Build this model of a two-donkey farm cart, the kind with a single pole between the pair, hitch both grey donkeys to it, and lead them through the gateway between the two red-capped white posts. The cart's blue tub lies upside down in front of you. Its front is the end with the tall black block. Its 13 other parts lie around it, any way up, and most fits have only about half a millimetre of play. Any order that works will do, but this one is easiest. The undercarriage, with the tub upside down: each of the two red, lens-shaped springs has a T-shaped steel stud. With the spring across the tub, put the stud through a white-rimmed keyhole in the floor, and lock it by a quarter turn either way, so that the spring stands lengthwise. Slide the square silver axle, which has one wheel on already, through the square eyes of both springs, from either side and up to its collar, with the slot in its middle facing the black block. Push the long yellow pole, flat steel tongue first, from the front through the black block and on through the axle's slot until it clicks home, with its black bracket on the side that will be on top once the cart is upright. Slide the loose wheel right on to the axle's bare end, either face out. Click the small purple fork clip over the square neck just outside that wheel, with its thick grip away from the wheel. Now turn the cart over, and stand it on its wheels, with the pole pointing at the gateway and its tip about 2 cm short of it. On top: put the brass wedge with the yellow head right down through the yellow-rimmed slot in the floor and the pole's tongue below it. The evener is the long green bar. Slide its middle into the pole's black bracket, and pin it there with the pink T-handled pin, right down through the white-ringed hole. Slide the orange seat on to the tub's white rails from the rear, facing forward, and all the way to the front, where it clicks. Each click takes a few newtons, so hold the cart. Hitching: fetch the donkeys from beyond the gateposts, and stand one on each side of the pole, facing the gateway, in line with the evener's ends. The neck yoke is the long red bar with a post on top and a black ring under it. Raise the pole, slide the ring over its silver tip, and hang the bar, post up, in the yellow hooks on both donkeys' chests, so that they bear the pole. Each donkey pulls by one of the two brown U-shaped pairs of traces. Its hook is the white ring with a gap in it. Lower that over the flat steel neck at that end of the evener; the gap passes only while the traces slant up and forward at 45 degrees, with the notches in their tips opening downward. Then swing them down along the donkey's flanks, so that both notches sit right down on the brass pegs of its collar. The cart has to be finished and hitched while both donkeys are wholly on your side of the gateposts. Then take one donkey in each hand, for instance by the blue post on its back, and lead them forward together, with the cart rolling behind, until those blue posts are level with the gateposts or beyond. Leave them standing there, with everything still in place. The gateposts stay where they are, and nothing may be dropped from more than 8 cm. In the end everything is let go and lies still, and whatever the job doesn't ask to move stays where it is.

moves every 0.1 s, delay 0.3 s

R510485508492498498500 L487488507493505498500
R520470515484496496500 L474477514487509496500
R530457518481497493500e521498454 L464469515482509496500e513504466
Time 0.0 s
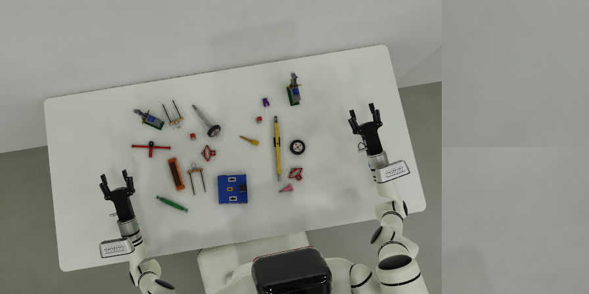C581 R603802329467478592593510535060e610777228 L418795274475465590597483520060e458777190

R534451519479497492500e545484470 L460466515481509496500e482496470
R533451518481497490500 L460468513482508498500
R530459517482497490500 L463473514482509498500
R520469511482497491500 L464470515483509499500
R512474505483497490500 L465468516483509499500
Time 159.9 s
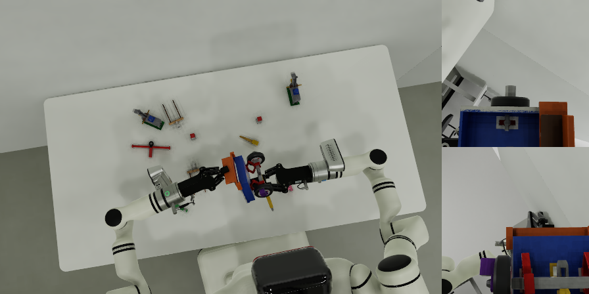C581 R525790270402501482485550585022e614773236 L503773276591494541473415545006e443770192

hold
L502508495
L505516491
L507523488
R500498501 L508524488
R500498501 L507523488
R500498501 L507521489
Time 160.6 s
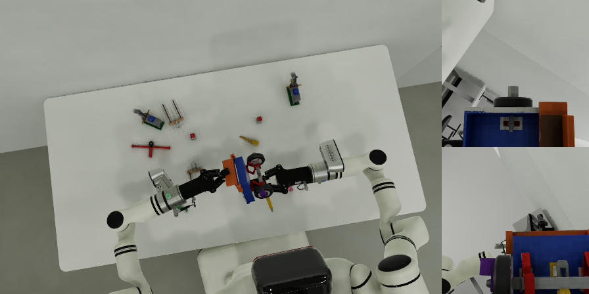C581 R525791269402502481485550585022e614773235 L503776274591493542473414544006e444771191

L505516491
L504513493
L503513494
L503511495
L503509496
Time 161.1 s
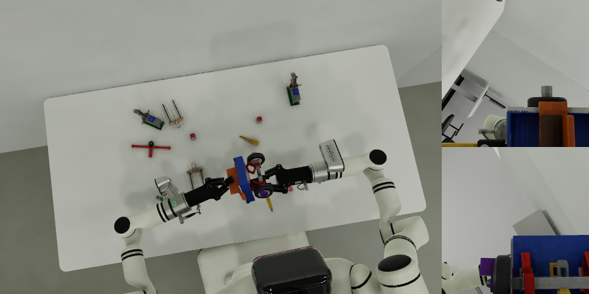C581 R524791269402501481485550585022e614773235 L506785270591493542473415544006e447773188

L502509496
L502508496
L502508496
L502509496
L502508496
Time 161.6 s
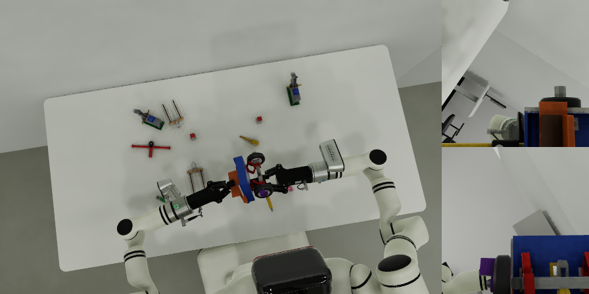C581 R524791269402501481485550585022e614773236 L507788268591493542473415544006e449774188

L502506497e496498498
L501504498e495498498
L500503499
L500503499
L500503499
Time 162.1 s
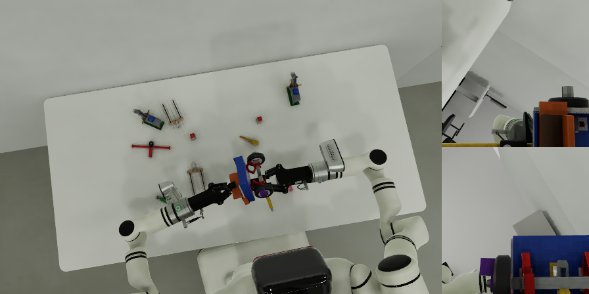C581 R525791269402501481485550585022e614773236 L508790267591493542473415545006e449774187

L500503499
L500502500
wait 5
R500499500500501500514
R500499500500501500513
R501501500500500500512
R501505500 L500494501
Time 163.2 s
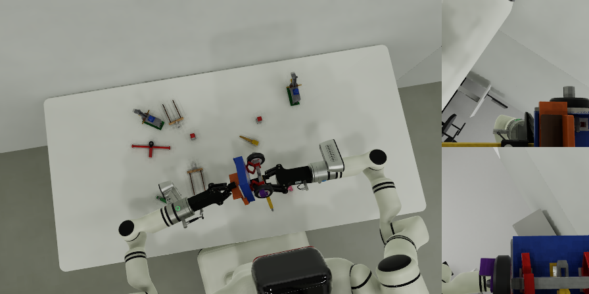C581 R524791269402502482485550585022e614773236 L508791267591493541473415545006e448773188

R501504500 L500494500
R501503500 L500496500
R501503501 L500498500
R512501503
R523499504
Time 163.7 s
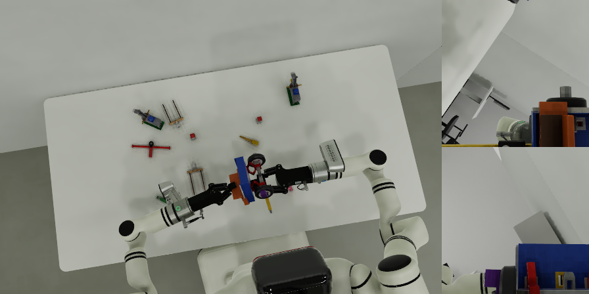C581 R524790269402501481484550585034e615773235 L508791267591494541474415545006e448773187

R526498505
R524499505
R517504489 L501500499504500505495
R511509474 L502500499507500510495
R508512466 L500503498506501512495
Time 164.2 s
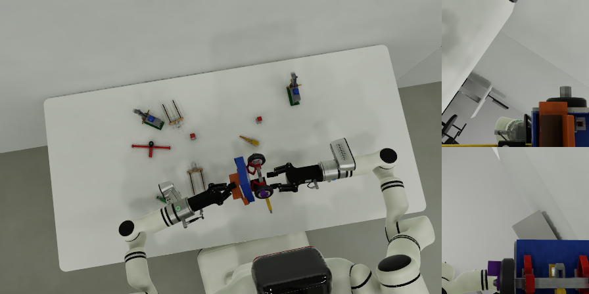C581 R533790271402501482485550585034e618772235 L508791267591494541473415545006e448773187

R508512467 L500505498506501512495
R508512466 L501505498507501512495
R508511468 L501505498506501512495
R508511468 L500505498506502512495
R508511467 L500505498507502512495
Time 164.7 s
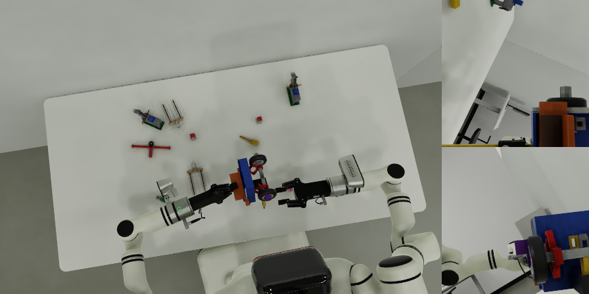C581 R538795258402502482485550585034e621773225 L509790267592504540489407535006e446772185

R508510468 L501505498507502511495
R504505482 L501504498507503513495
R501502494 L501505498509504516495
L501504498510505517495
L501505498510506517495
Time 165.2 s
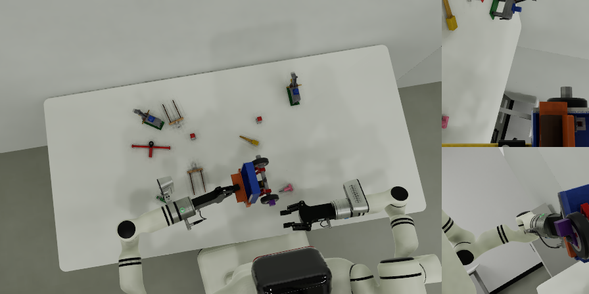C581 R542800243402502482485550585034e622774212 L510792265591518538510403523006e443771183

L501504499510507516495
L501504500510507516495
L501504500510508516495
L501503500510508516495
L501503500509508516495
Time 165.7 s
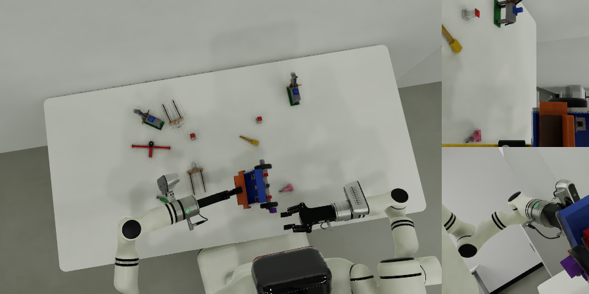C581 R543800242402501482485550585034e622774211 L511793264587537532538408504006e437767185

L501503500509509515495
L501504500509511515495
L501504500509511515495
L501506501509511515495
L501508501509511514495
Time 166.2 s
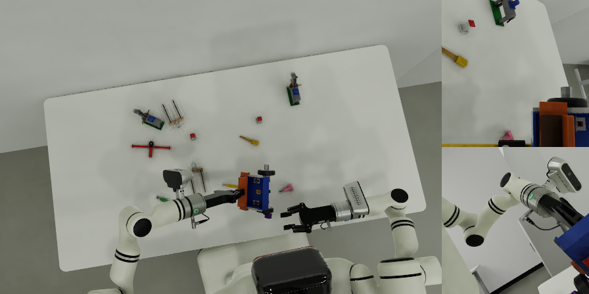C581 R543800242402501482485550585034e622774211 L513794263579555526560422482006e432761192

L501510500508512514495
L501511501508513514495
L501511501508513514495
L501510502507513513495
L502510501506514513495
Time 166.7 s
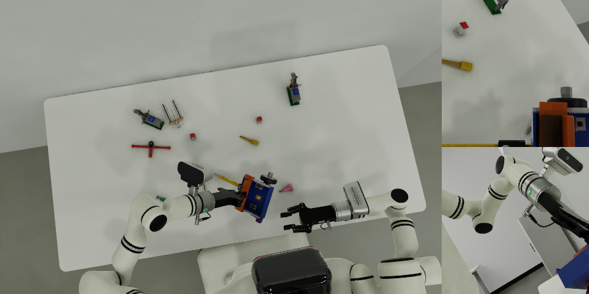C581 R543800242402501482485550585034e622774211 L514799261568571518571443458006e431756204

L502510502506514513495
L503510501506515512495
L502510502505515511495
L502511502504516511495
L503510502504516511495
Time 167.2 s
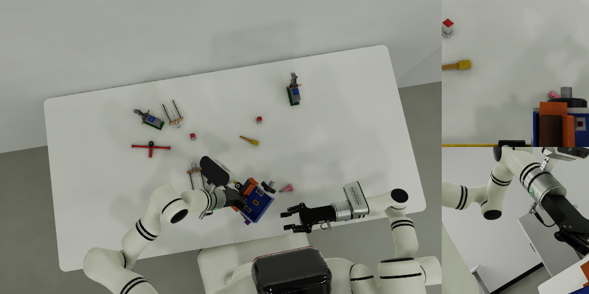C581 R543800242402501482485550585034e622774211 L515804260553584510568465435006e434750217

L503510502504516511495
L503510502503516511495
L502506503502509507495
L502505502502508505495
L500507502502510506495
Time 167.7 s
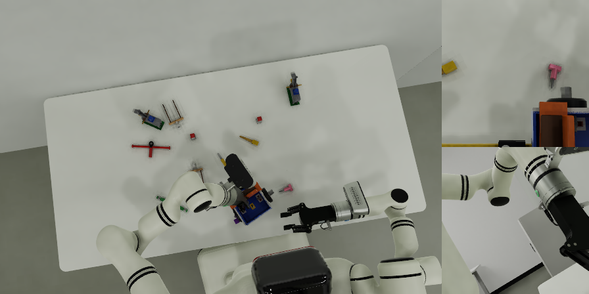C581 R543800242402501482485550585034e622774211 L515810259537593501551481416006e442745229

L501507502501510507495
L502506502501510506495
L502507501501511506495
L502507501500510506495
L501505502500507504495
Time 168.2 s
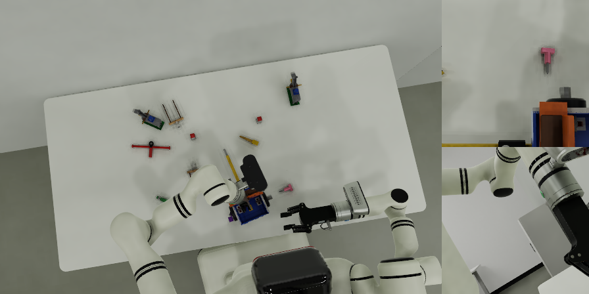C581 R543800242402501482485550585034e622774211 L516813258526596496536487408006e449742235

L501502502501503501495
L499501503
L499501503
L498501504
L498501504
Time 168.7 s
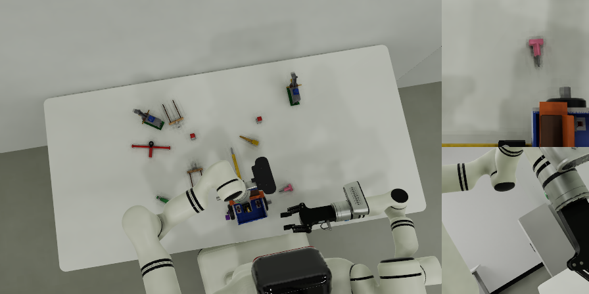C581 R543800242402501482485550585034e622774211 L517815258520598493525488404006e455740238

L498501503
hold
hold
hold
hold
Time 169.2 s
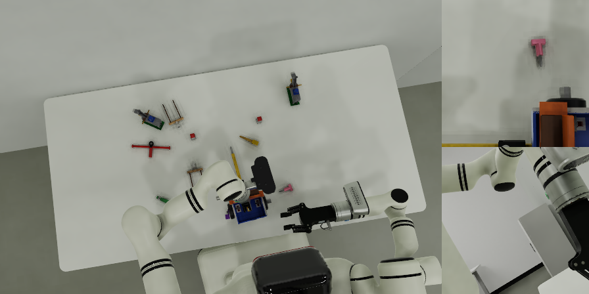C581 R543800242402501482485550585034e622774211 L517816258520598494525489404006e455741238

hold
L500507499498500500495
L501512499
L502512498497500499495
L502506498
L501505498
L502506498499500499495
L501508499498500499495
L501506499
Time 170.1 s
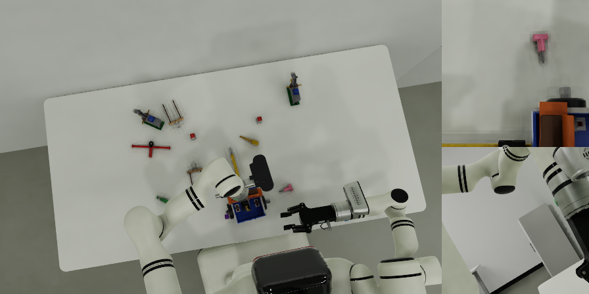C581 R543800242402501482485550585034e622774211 L516820259520598491526486404006e456742238

L502505498
L502506499
L501504499
L501501499
hold
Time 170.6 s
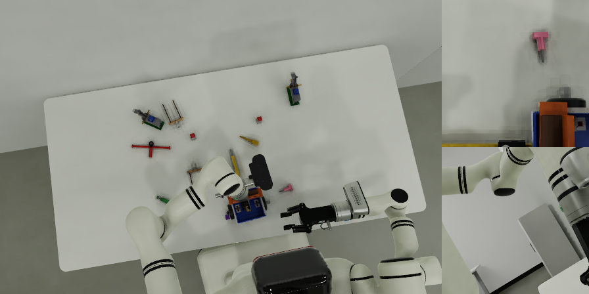C581 R543800242402501482485550585034e622774211 L517823259521597490525484405006e456744237

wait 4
L501500499500500499514
L501500499500500499514
L500500501500500500511
hold
hold
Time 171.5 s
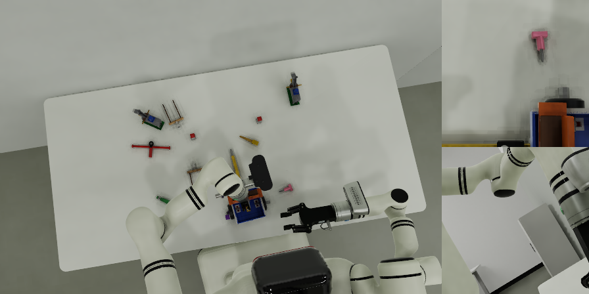C581 R543800242402501482485550585034e622774211 L517824258522597489525484405012e456744237

hold
hold
L498490501
L496480502
L494477504
L494480503
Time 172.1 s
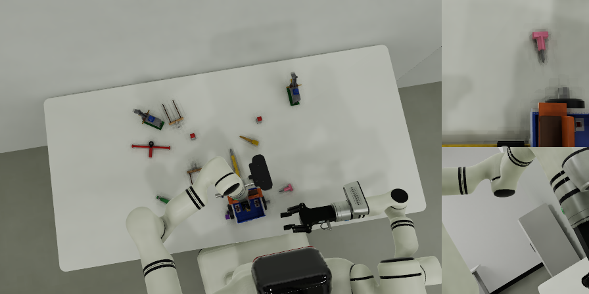C581 R543800242402501482485550585034e622774211 L517823258522597489525484405019e456744237

R496506514502501497488 L494487510500495500500
R492513527503502492488 L493492517501490500500
R490515534504503490491 L491495521501487500500
R494510521503502494500 L495497514501492500500
R494510521503502494500 L494497514500492500500
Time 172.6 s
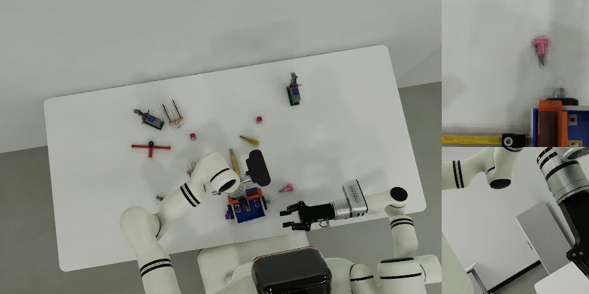C581 R541802245402505483487550586028e622774213 L515814261522597490529484406019e454740238

R492514528503502491500 L494495518500489499500
R490515534504502490500 L493494522501487499500
R493510522503501494500 L495497514501492500500
R493510522503501494500 L495497514501492500500
R492514528503502491500 L494495517500489499500
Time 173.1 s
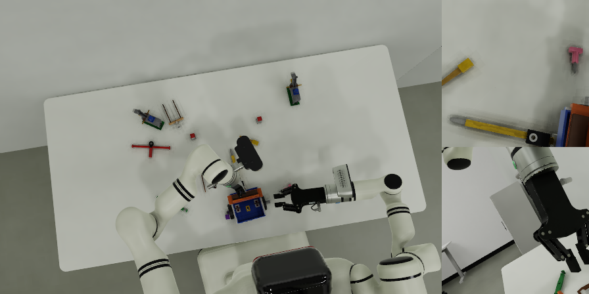C581 R537809259403520487498547588023e621774220 L511812269525597495546484413019e453738238

R490515533504502490500 L492494521501487499500
R493510521503501493500 L495496514501492500500
R493510522503501493500 L495496514500492499500
R492514527503502491500 L494495518500489499500
R490515533504502490500 L493494521500487499500
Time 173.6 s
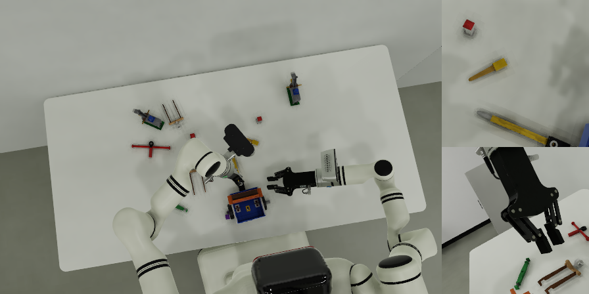C581 R533816272406533492507542590023e619773229 L509810277526596500561484422019e452737239

R494509521503501494500 L496496514501492499500
R494510522503501493500 L495496515501492499500
R494516528503502489500 L493495519500488498500
R492515532504502489500 L492494522500487498500
R500516525505502486500 L492493524500485497500
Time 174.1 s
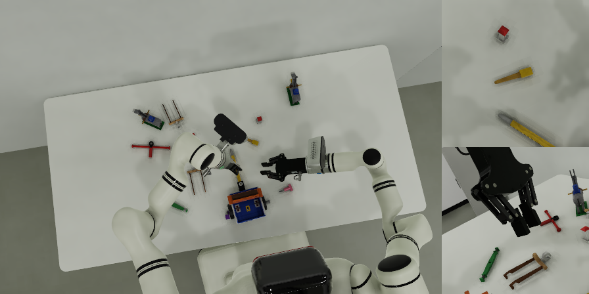C581 R529822283411546496515537592023e616772237 L506808285528596505572482433019e452735239

R507518519506503482500 L492492526500482496500
R510516516507502481500 L492494521500481496500
R512516514507502481500 L493497515500481496500
R512516514507502481500 L493499510500482495500
R512516514507501481500 L493500508499482495500e492512492
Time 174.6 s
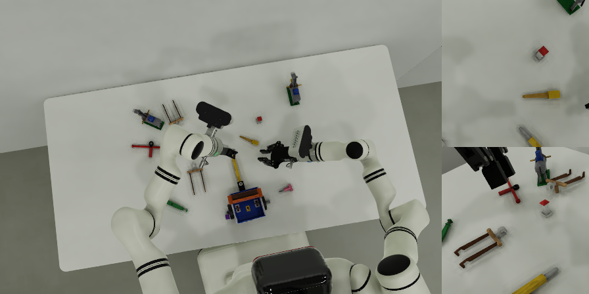C581 R529832295426568504528525593023e613769245 L503805296531594512587477456019e452734240

R506508510505500489500 L495501505499489497500e497509495
R505507508504500491500 L497503502499491498500
R507510508503501489500 L498501503499489497500
R505509508503500489500 L496500504500489497500
R502504505502500494500 L497500503500494498500
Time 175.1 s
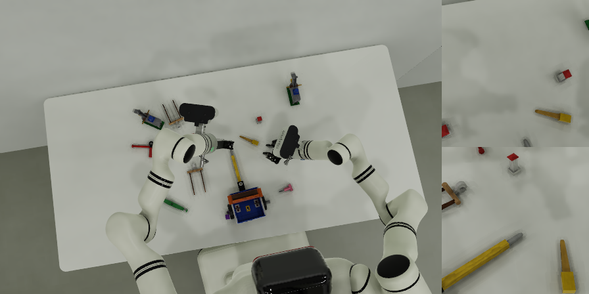C581 R535839301449585514537507593023e612767250 L500804300533592520594470482019e449737237

L496500505500491496500
L495500507499484494500
L493501507499483494500
L494500507499484494500
L496500505499489496500
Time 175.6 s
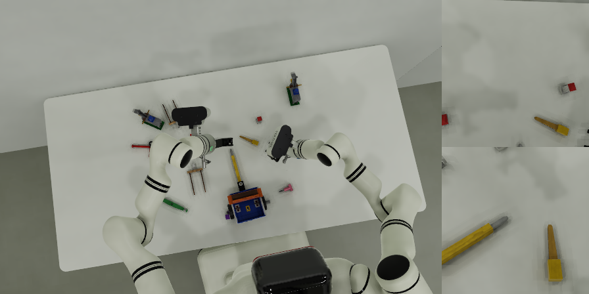C581 R537842303459590517538500592023e609766253 L500804302535590526593464500019e447739235

L496501505499489495500
L496500506499486493500
L496502503499490495500
L498501501500496498500
hold
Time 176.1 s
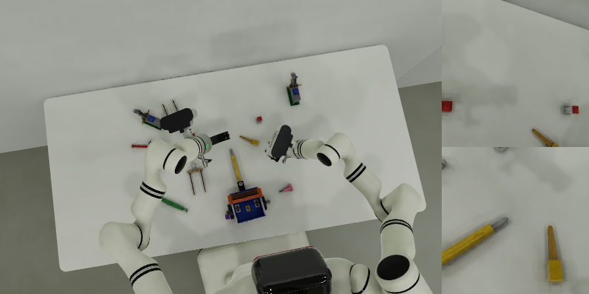C581 R537842303459590517538500593023e608766253 L498803305537587532587455522019e444743232

hold
hold
hold
R486499506
R473498513
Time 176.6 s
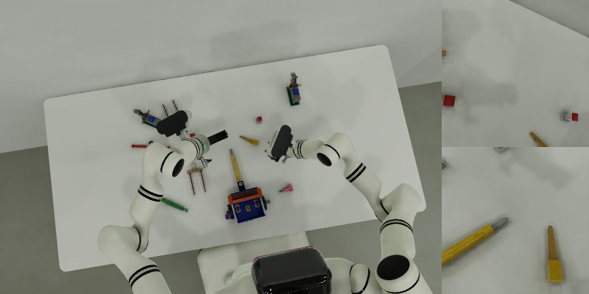C581 R537842303459590517538500593023e608766253 L497804305538586535582452530019e443744230

R471496513
R476498511
R479500509
R481500508
R485500507
R490504505
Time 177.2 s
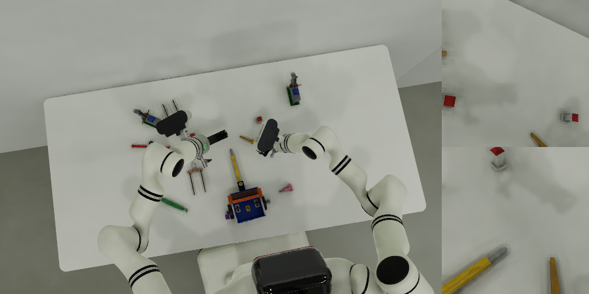C581 R526842308459590517538500593023e599764258 L497804306538586535582452530019e443744230

R493506503
R496507501
R496506501
R497505501
R497504501
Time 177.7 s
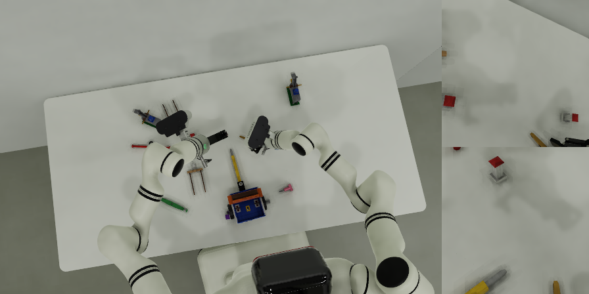C581 R521844310459590517538500593023e592762260 L497804306538586535582452530019e443744230

R497505502e497496504
R498504501500501500478e499495504
R501502502500501500478
R501501502500500500488
R501500502500500500492
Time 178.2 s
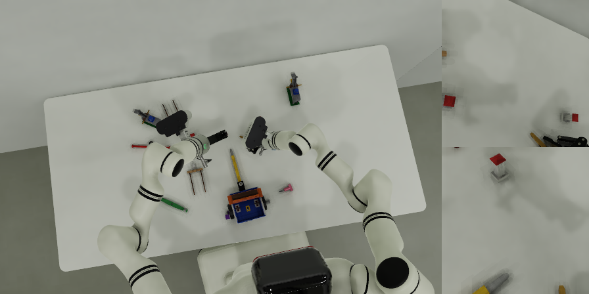C581 R519847310459590517538500593017e590762261 L497804306538586535582452530019e443744230

R501500502500500500492
R501500501500500500492
hold
hold
hold
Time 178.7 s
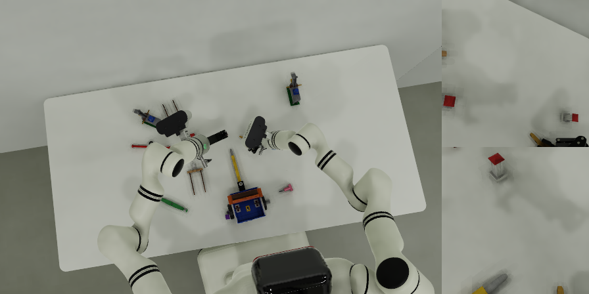C581 R519847310459590517538500593009e590761261 L497804306538586535582452530019e443744230

hold
R501487500499503500492
R501473500498505501492
R499475500495509503492
R500486499492514504492
R500493498492514504492 L512504492500500501506
R499494498493512504492 L523508483500500501506
R500496498494510503492 L529510478
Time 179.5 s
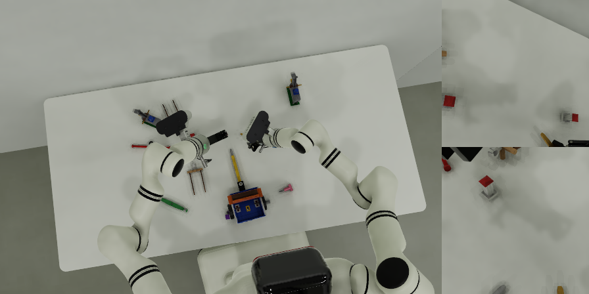C581 R519839311459589516546505589008e592760263 L497804306538586535582452530019e443744230

R499496498494510503492 L527510478
R500497498493511503492 L528510478
R499497498493510503492 L527510478
R499496497492512504492 L515506487
R498495497491515504492 L505503495
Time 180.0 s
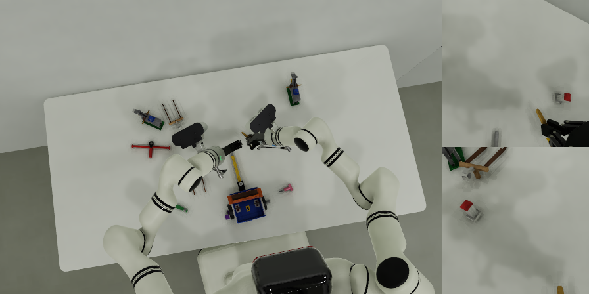C581 R519836310456589515565520573008e593760262 L508807298537586536582452530024e445749228

R498495497490516504492 L499502500
R498495497490515504492e502497502
R499495497490515504492e503497502
R500494499490515504492
R499494498490515504492
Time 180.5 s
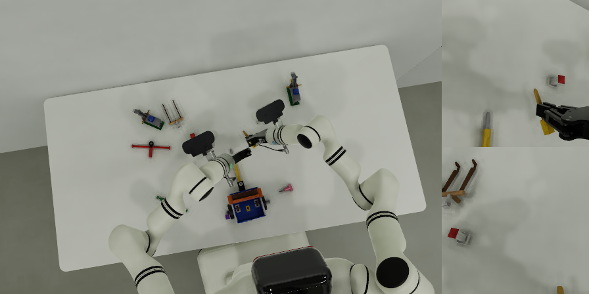C581 R519834309454588512580535549008e593761262 L514809294537586535583452530024e447752228

R499495497489516503492
R499495497489515503492
R498494497490515504492
R498494497489515504492
R498495497489515503492
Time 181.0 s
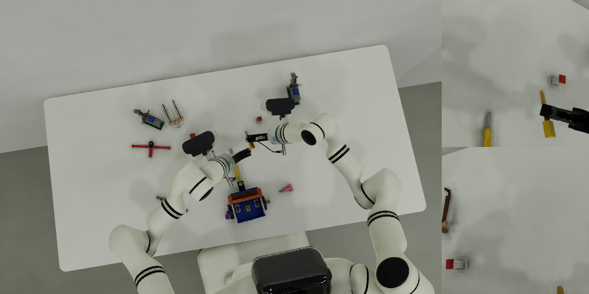C581 R519831308452587509587547516008e594760262 L514809294537586535583452530024e447752228

R498495498489515503492
R498494497489514503492
R498494497489515503492
R498494497489515503492
R498495497489514503492
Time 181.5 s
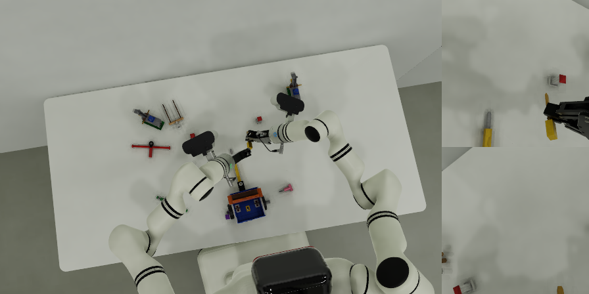C581 R518829308449586506584551481008e594760262 L514809293537586535583452530024e447752228

R499495497488514503492
R498495496488515502492
R497494497488515502492
R497494497489514502492e502497502
R498494497488514502492e503497502
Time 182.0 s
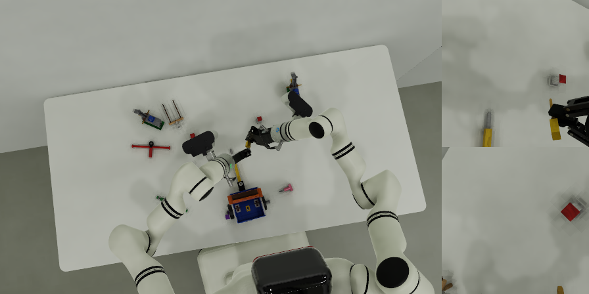C581 R518826307446584503571547448008e593760262 L514809293537586535583452530024e447752228

R499494499489514502492
R499494499488515502492
R499496498493508502492
R499499498
hold
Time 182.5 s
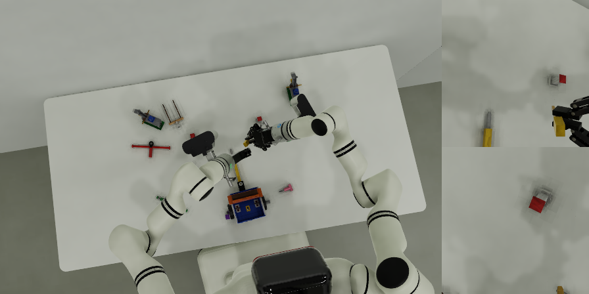C581 R518823306444583500552535422008e594760263 L514809293537586535583452530024e447752228

hold
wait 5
L501504509
L501507516
L502506517
L503503511
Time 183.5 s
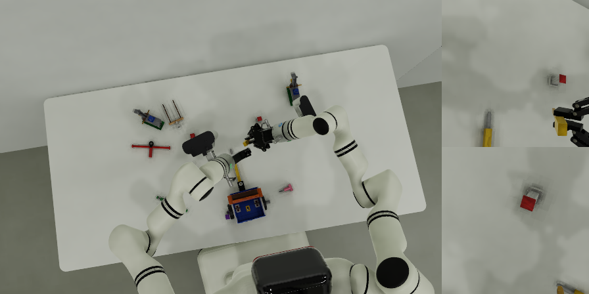C581 R518822305443582499548533418008e594760262 L514810294537586535583453530024e448752228

L504504507
L504505506
L503506505
L503505504
L502504504
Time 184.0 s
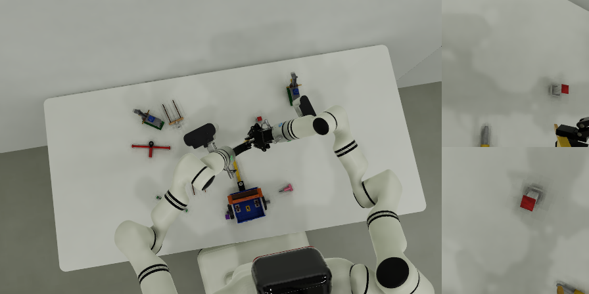C581 R518822305443582499548533418008e594760262 L514813300537586535583453530024e451751230

L502504504
L503505503
L503504502
L502501502500501500476
L500500502500501500476
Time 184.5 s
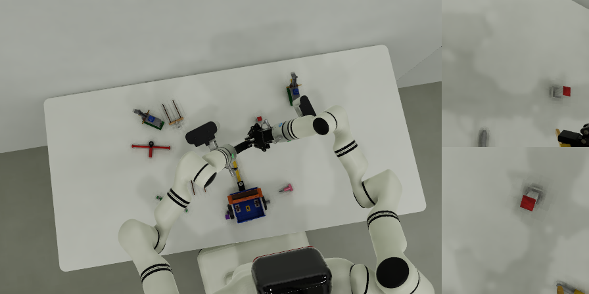C581 R518822305443582499548533418008e594760262 L515816301537586535583453530024e453752231

L501499501500500499487
L500498501500499500491
L500498501500499500491
L500498502501500500491
L500499502
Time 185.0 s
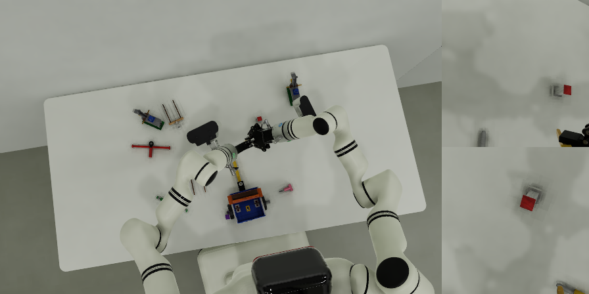C581 R518822305443582499548532418009e594760262 L516817301537586534583453530009e453752231

hold
hold
hold
R500500500500500499516
R500500500500500499515
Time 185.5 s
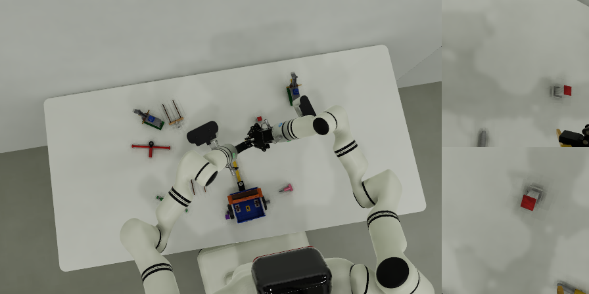C581 R517822305443582499548533418009e594760262 L516817301537586534583453529009e453752231

R500500499500499500513
L499501498
L499501498
hold
hold
R506491501
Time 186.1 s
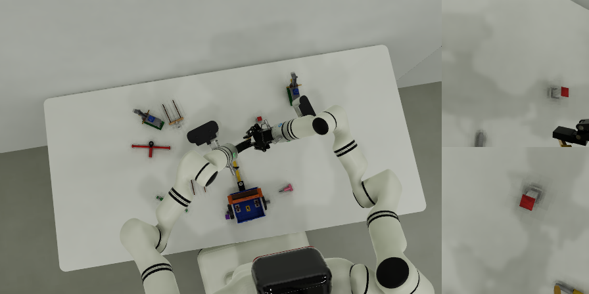C581 R518823305443582499548532419023e594760263 L516816302537586535583452529010e453752231

R512482501
R515480501
R514483500
R509493495504494500505 L500494486494502503491
R505502491507488500505 L500487472489503506491
R503505490505490500500 L503485478492504505491
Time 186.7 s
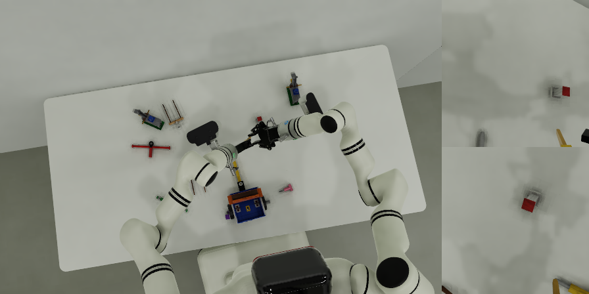C581 R522816306443582499548533419023e597759263 L516816302537586535583453529010e453752231

R503505491505491500500 L503486478492504505491
R504505490507487500500 L502484471489504506491
R504505491505490500500 L503485477491503505491
R504504492505490501500 L502486477491503505491
R504505490507487501500 L502485471489504506491
